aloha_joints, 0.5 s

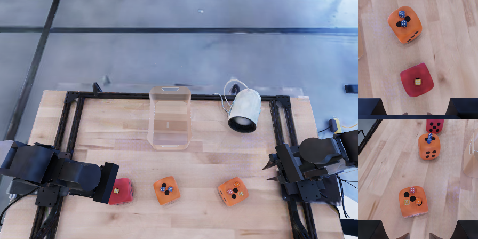R joints -3 36 41 -50 -5 -6, -27 -281 190, -15 69 -71, 98 22 0, 30. L joints -5 69 65 -65 0 0, -49 249 195, -8 -36 -93, -98 21 0, 30. Camera -144 5 884, 40 -2 -91, -2 -100 1
[-0.090, 1.198, 1.139, -1.132, 0.001, -0.004, 0.40, -0.048, 0.631, 0.715, -0.881, -0.095, -0.101, 0.41]

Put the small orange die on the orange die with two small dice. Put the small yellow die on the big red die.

[-0.088, 1.200, 1.117, -1.169, 0.002, 0.000, 0.41, -0.048, 0.613, 0.723, -0.940, -0.095, -0.102, 0.40]
